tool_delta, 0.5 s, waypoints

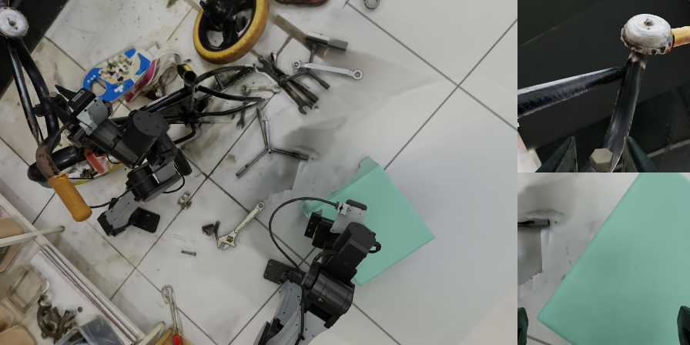R 69 802 -120, 14 90 41, 95 -1 -30, 98. L -488 550 143, -71 -35 61, 47 40 78, 30. Camera 1096, -16 99 0, 99 16 0

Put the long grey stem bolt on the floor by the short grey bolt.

R500500500 L500503499500500501487
